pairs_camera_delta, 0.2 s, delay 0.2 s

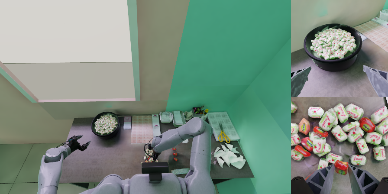R 90 479 1120, -1 63 78, 32 -73 60, 18. L -463 329 1043, 39 -19 90, 87 40 -30, 83. Camera 1220, 1 -63 -77

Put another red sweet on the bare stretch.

R: position x=+105 y=+9 z=-8 rotation rx=-0.2 ry=+6.3 rz=+7.2 grip=-18
